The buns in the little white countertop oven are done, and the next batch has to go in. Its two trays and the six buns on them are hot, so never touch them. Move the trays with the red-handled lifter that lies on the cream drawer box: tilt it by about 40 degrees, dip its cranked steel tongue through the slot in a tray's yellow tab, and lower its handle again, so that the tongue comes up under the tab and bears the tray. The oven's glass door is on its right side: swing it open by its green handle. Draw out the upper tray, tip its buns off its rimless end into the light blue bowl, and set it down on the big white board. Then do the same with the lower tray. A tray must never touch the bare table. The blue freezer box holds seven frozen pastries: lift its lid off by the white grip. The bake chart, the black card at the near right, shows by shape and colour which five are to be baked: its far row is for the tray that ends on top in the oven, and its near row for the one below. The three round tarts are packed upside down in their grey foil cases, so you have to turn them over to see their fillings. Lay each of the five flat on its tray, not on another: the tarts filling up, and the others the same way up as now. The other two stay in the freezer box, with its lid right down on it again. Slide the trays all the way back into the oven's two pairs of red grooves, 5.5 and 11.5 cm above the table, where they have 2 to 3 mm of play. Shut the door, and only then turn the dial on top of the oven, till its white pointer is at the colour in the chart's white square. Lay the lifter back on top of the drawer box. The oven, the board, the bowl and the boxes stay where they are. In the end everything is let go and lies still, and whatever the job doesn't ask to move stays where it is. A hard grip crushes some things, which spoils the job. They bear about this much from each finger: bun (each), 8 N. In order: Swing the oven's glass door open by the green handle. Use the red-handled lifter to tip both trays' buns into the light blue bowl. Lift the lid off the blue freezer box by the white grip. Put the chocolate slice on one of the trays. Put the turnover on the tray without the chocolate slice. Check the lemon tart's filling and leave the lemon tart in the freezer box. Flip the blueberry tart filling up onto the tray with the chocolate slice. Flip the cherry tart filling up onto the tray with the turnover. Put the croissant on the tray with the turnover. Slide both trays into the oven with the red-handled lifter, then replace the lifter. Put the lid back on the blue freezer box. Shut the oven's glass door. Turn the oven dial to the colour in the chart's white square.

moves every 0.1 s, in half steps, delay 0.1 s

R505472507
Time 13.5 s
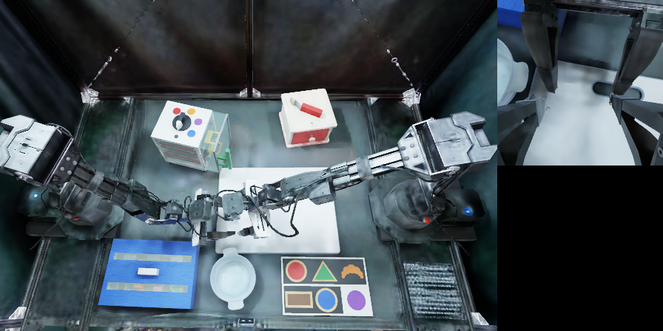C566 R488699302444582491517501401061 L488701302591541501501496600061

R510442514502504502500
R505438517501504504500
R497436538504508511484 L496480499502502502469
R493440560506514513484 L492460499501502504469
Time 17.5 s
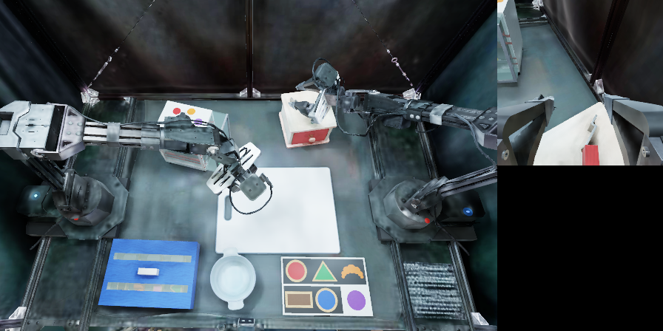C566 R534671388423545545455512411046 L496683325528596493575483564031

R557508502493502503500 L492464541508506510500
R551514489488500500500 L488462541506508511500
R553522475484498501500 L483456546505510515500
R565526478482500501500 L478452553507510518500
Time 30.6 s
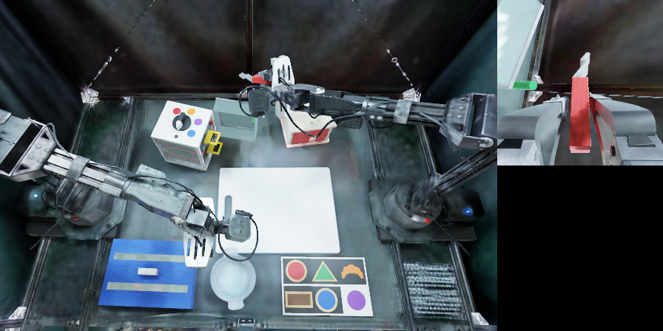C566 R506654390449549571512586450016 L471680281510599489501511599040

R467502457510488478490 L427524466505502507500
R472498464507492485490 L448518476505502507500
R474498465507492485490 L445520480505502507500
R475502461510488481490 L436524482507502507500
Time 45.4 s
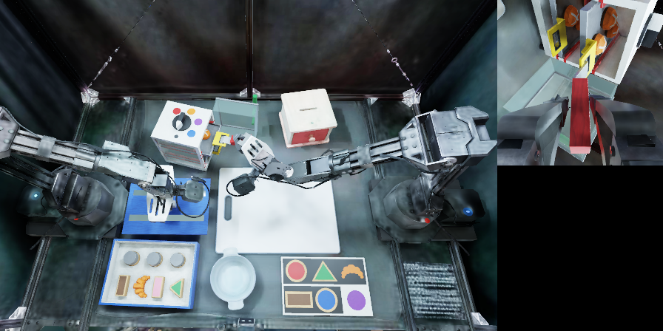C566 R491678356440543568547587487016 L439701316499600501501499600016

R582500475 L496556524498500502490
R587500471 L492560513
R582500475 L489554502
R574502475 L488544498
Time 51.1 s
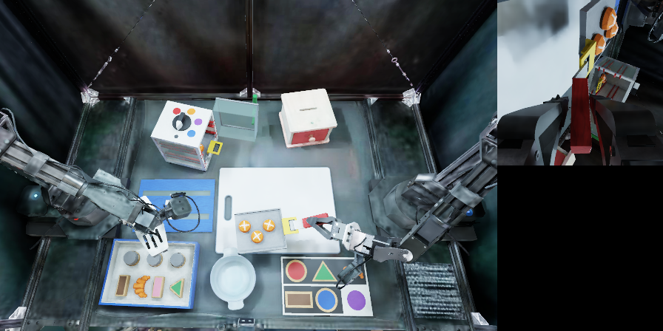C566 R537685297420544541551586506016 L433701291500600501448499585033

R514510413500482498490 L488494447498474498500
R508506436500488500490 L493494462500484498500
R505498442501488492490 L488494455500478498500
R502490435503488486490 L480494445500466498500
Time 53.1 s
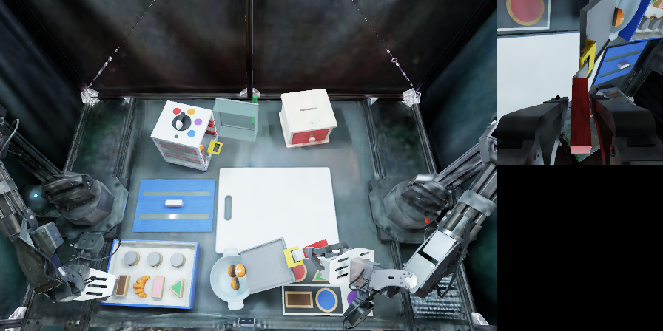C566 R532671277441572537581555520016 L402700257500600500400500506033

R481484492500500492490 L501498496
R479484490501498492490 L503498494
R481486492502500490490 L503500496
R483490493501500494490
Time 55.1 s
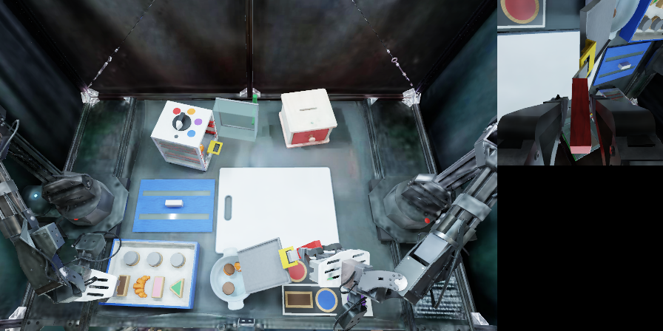C566 R531669277441572536580557518016 L407701257500600500400500506033

R546526506496494524490 L530532526
R551540512492496533490 L522536524
R558554517495496538490 L514542521
R556562515497494538490 L507544518
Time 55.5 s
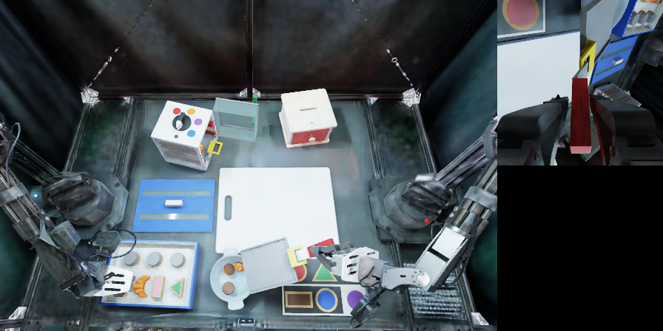C566 R539676278428561532567573513016 L411707259500600500400500505033

R528564536500500535490 L497542514
R503564551500508531490 L495540513
R492550551504510521490 L495530513
R474540554505512515490 L496514509
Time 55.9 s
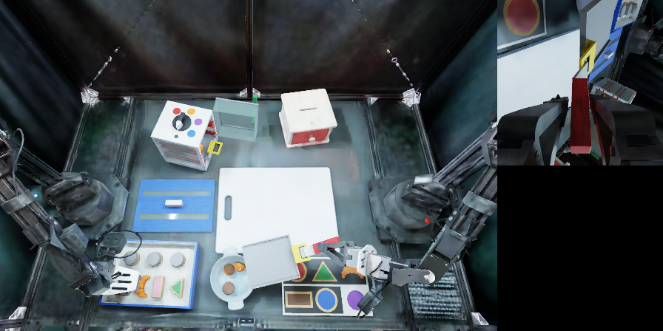C566 R540684283420549533555583509016 L412712259500600500400500505033

R455532555502516511490 L495502507
R446530559500520510490 L493498505500500500500
R448536561502520509490 L493498505
R449536556500518508490 L495500505
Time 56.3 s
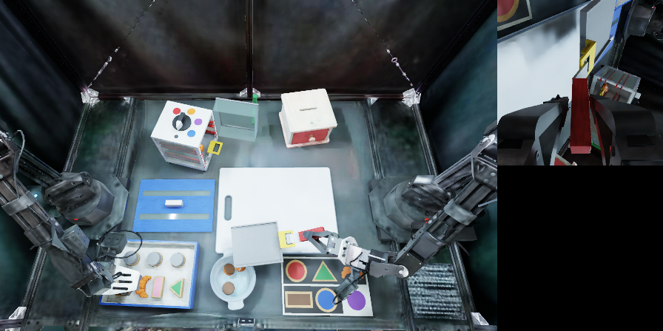C566 R531689292421544542550587503016 L411712259500600500400500505033

R455532546501514506490 L495502507
R467540535501510504490 L495502507
R477550524501508504490 L495502507
R489556514 L495502507500500500481
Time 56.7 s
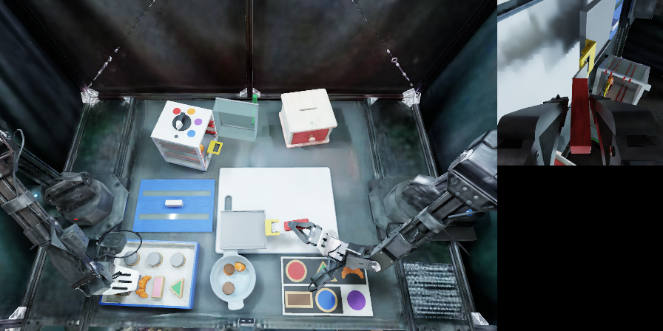C566 R524697298423542548547588499016 L411712260500600500400500505033

R497556507 L497502504500500500481
R499536506501500496490 L498502502500500500490
R495516505500500490490 L498502502502500500490
R495500507500502480490 L498502502502500502490
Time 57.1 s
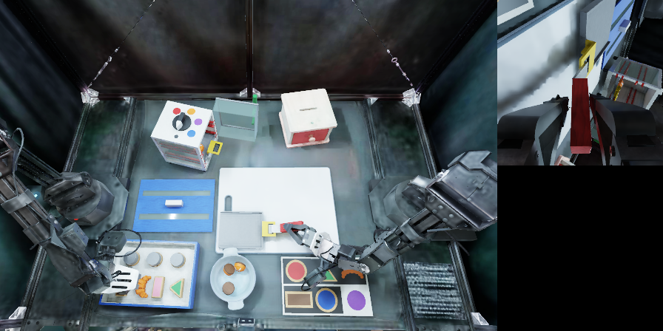C566 R523705298424544548550587499016 L411712260501600500400501505025

R495490507499502473490
R495484505497504473490 L500480500
R495482505495504473490 L500462502
R495484505497504473490 L503434496
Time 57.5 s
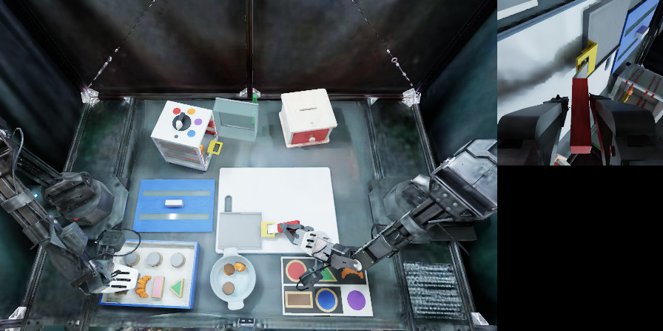C566 R521703299435559548567574501016 L410709261499600502400499505025

R495484505495504473490 L506416489
R495484505495504473490 L508438489
R495484503495504473490 L506466491
R497490506497506471490 L506486491
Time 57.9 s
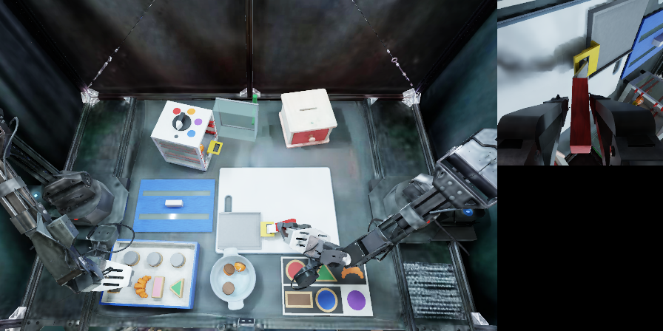C566 R519702299445569548579562501016 L410701262499600502400499505025

R499496506499506471490 L508490489
R499498506499506471490 L508490489
R499498504499504471490 L506490487
R499498506499504471490 L506492491
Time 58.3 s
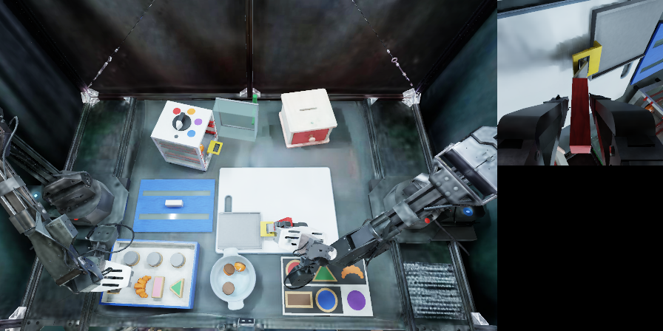C566 R518701299458577548588547501015 L410700261499600501400499505025

R499496504499504471490 L503496494
R504492503499506471490
R506488501500504469490
R510480502497504471490
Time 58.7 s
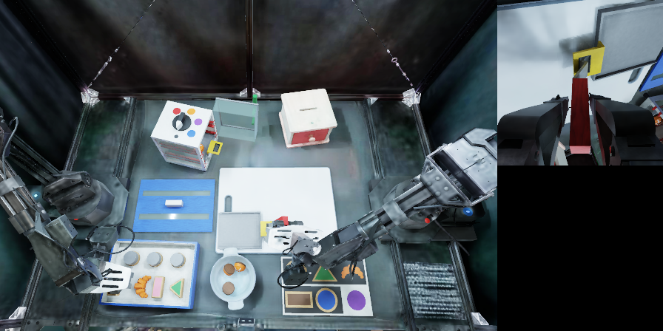C566 R517699300473583549595531500015 L411699260500600500400500505025

R512478502498504469490
R512472500499504471490
R510468502499504471490
R513464498499502484490
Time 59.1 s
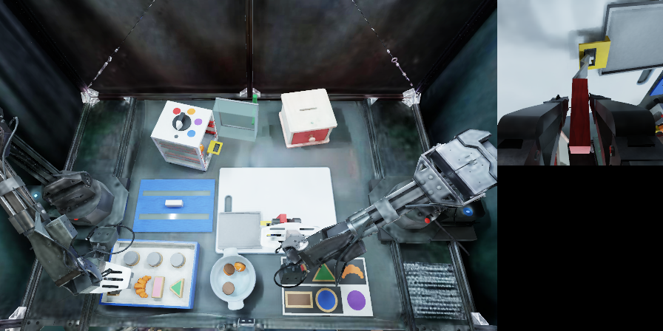C566 R518694300488587549599514500015 L411699260500600500400500505025

R514466499499502496490
R513466498
R511466496499500506490
R511468496
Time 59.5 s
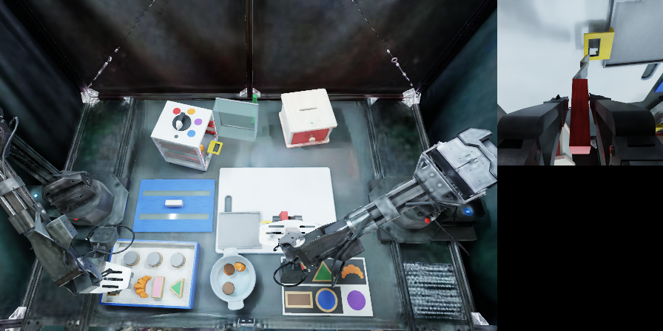C566 R519690301491587549599512498015 L411699260500600500400500505025

R511472496
R513474496499500504490
R509474496
R511474494
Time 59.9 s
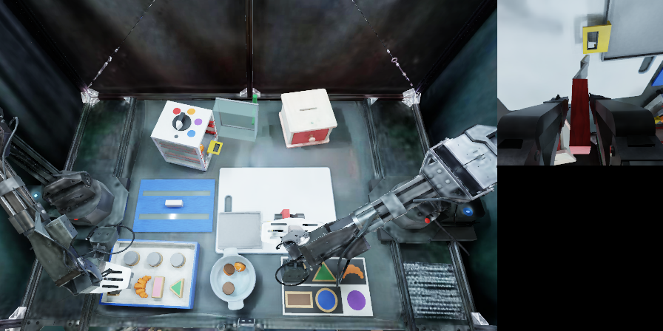C566 R519687301489587549599514498016 L411699260500600500400500505025

R511482496
R507486493
R507490493
R507490495
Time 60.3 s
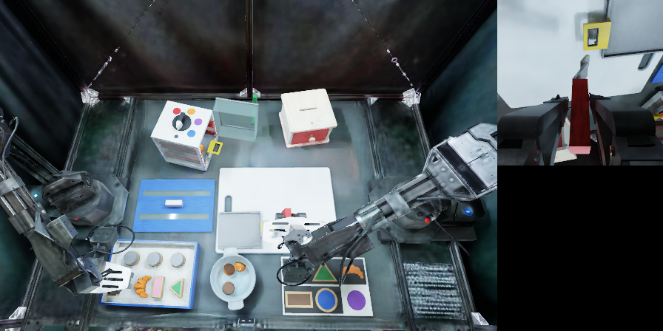C566 R520686301489586549599514498016 L411699260500600500400500505025

R505492495
R505490495
R505494497
R505498497
R504500499
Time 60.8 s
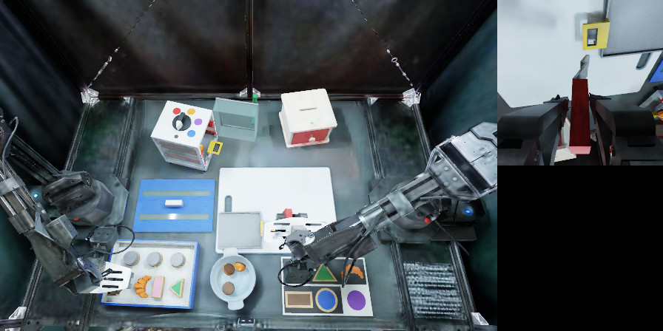C566 R520684300488587548599515498016 L411699260500600500400500505025

hold
R504504503
R502502500
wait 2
R481502523502504511490
R461502548503510519490
R463500544503508517490
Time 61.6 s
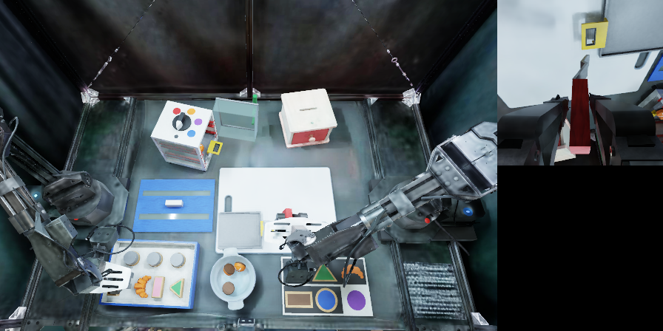C566 R518684302484586549598520497016 L411699260500600500400500505025

R459500555503510517490
R456502561505512519490
R448502572504514521490
R464504552504510513490
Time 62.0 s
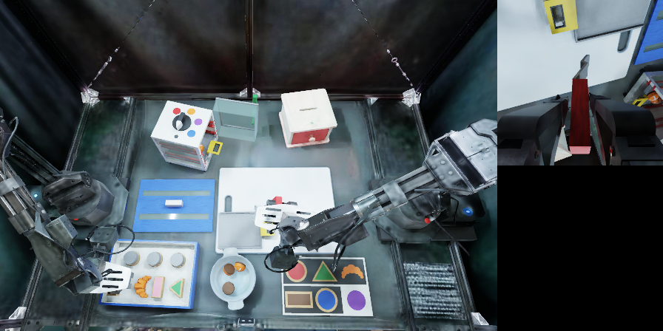C566 R511683311477583551595531491016 L411699260500600500400500505025

R465506555505508515490
R458504559505510519490
R452506572505510519490
R469508557504508513490
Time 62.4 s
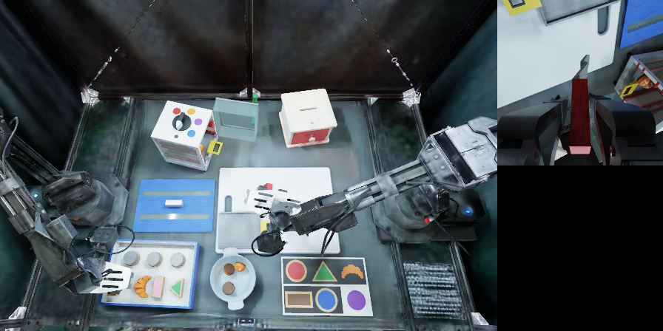C566 R504682321471579554590542487016 L411699260500600500400500505025

R469506557504508513490
R466504565505508517490
R459504578505510519490
R473506560504508513490
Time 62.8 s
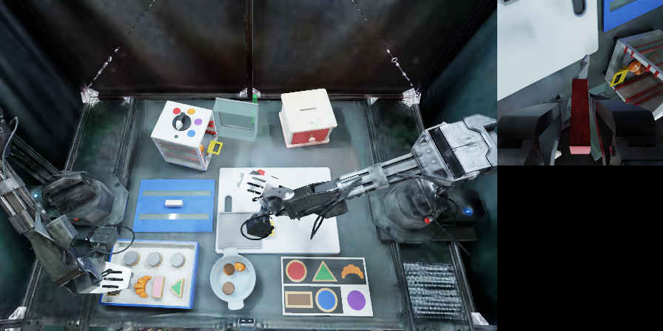C566 R499682331465575557584551484016 L411699260500600500400500505025

R475506560504506513490
R471504566503506515490
R470504576503508517490
R480506563502506511490
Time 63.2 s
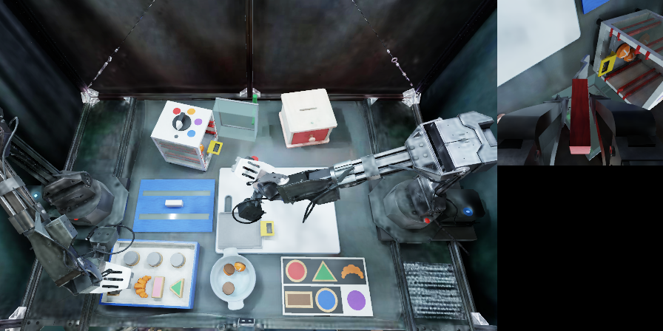C566 R494681341461570560579559482016 L411699260500600500400500505025

R482504552502504511490
R484506544502504509490
R486506544502504509490
R490508543501504506490
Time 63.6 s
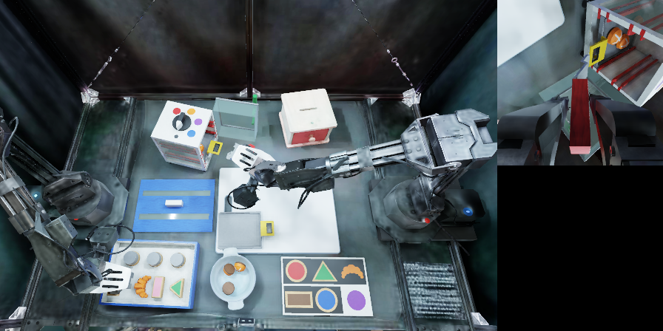C566 R492681349458567561575564482016 L411699260500600500400500505025

R491506535501502506490
R493506529
R493508525501502504490
R495510526
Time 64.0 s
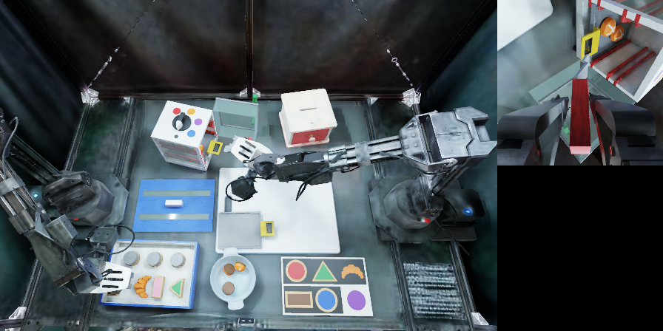C566 R491680353456565562572567482016 L411699260500600500400500505025

R496512524499504504490
R495512526
R497512518
R498510512
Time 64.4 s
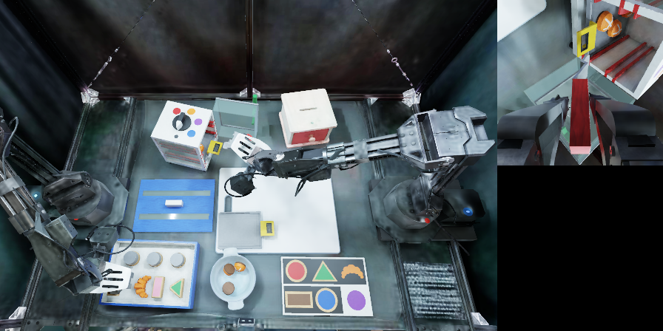C566 R490680356455564562571568481016 L411699260500600500400500505025

R497506507
R496506509
R497508507
R497508507
R499504508
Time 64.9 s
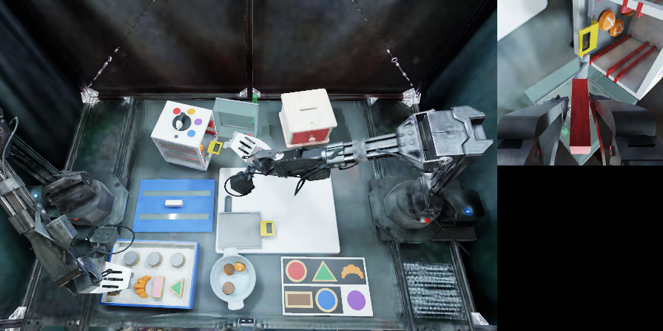C566 R490681356456565562572567481016 L411699260500600500400500505025

R497498506
R496498501
R496498499
R496496499
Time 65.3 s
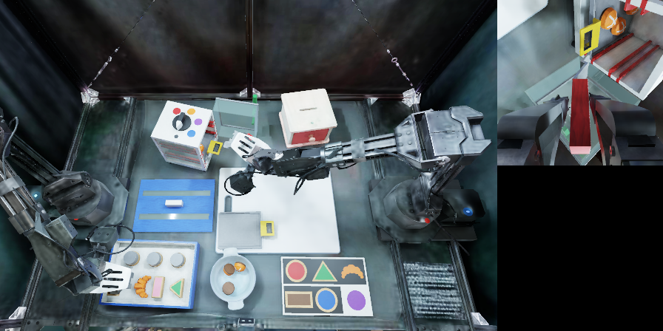C566 R490682357456565562571567480016 L411699260500600500400500505025

hold
hold
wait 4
R497496495498498489490
R494492491494498479490
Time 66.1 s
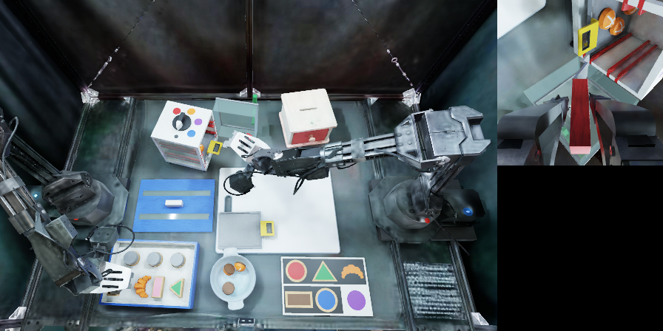C566 R490681356457565562572566481016 L411699260500600500400500505025

R490490486490498468490
R488490479487496461490
R490490480486498465490
R490492478487498469490
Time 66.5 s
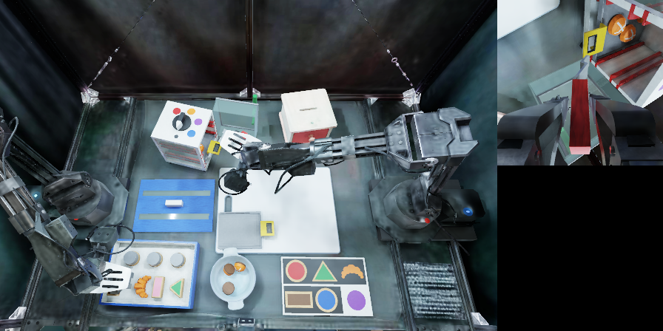C566 R488679355471577557585548479015 L411699260500600500400500505025

R489502494493500482490
R485508503497502493490
R486510510
R490506510
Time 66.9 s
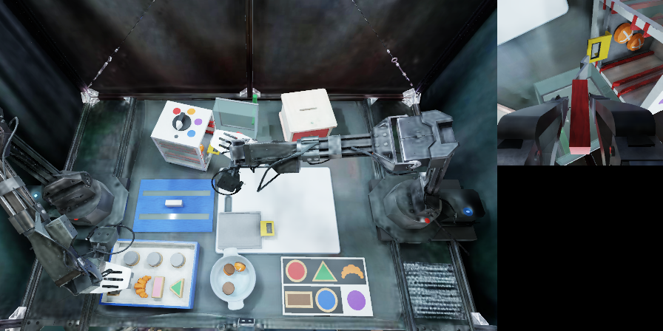C566 R485680354477580555588542477015 L411699260500600500400500505025

R494504513
R493506515500502500490
R493506517
R491506515
